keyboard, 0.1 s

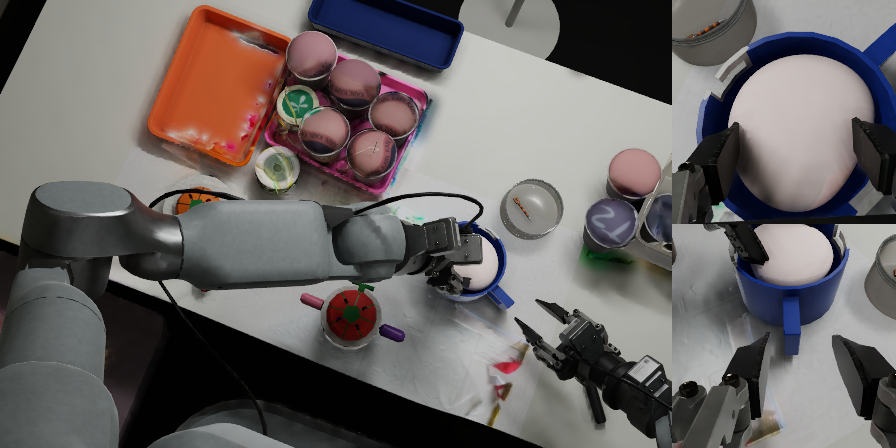R 286 1232 116, -50 65 58, 75 -1 66, 42. L 200 1268 204, 52 85 7, 8 3 -100, 63. Camera 1317, 0 98 20, 100 0 0

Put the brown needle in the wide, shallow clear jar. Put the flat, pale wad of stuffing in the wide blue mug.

R> s1 L> w1 x40
